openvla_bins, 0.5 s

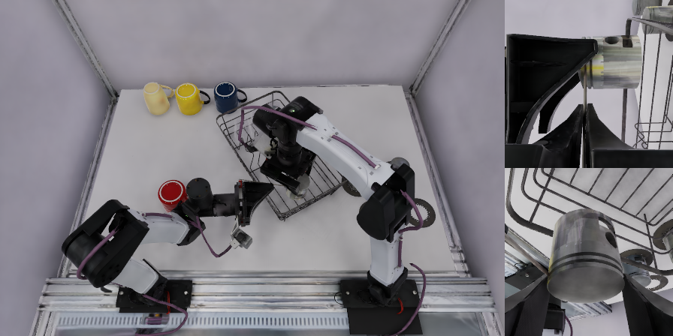R 122 35 860, 4 49 87, 52 -75 40, 59. L 45 56 850, 100 -5 1, 1 47 88, 2. Camera 954, -3 -51 -86

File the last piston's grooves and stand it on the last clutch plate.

124 124 131 124 90 62 54 125 125 130 129 126 126 0
